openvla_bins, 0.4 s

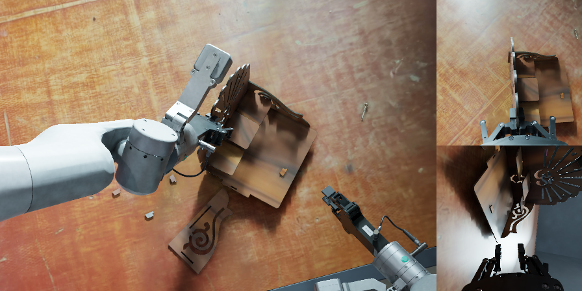R 209 97 990, -56 -63 54, -21 -52 -83, 23. L -14 -43 920, 31 -24 92, 88 45 -18, 3. Camera 1075, 0 -27 -96

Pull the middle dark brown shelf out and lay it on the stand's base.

108 108 141 134 124 129 88 148 122 133 128 141 173 1
